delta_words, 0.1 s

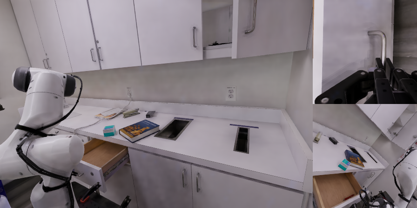R -578 623 797, 59 73 34, -39 63 -67, 9. Camera 492, -3 27 96, 99 10 0

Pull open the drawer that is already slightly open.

R left 12 down 1 near 14 tipnear 1 cw 1 tipleft 1 open 23
